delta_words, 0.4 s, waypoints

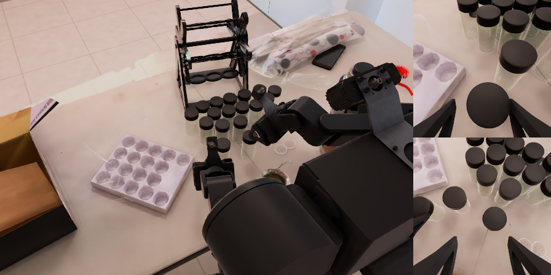R 138 725 650, -46 79 41, 66 0 75, 56. L 7 804 588, -11 58 81, 99 0 14, 57. Camera 897, 0 76 65, 100 0 0

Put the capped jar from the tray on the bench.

R right 0 open 1 L up 44 near 18 tipaway 0 open 1
